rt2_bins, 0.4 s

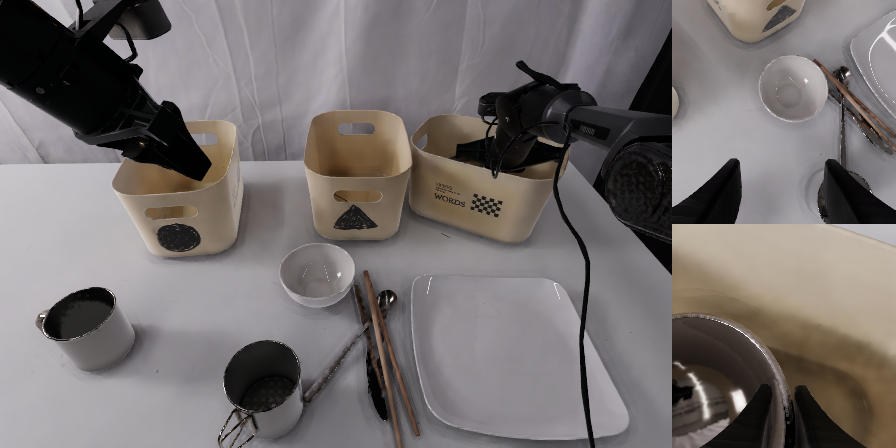R 607 -310 92, 58 -22 -78, -25 -96 8, 12. L 315 133 285, 36 -42 -83, -61 -78 13, 45. Camera -3 -24 469, 77 2 -64, 2 -100 -2

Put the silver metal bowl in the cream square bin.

0 128 128 118 128 128 128 255 128 128 128 128 128 128 139
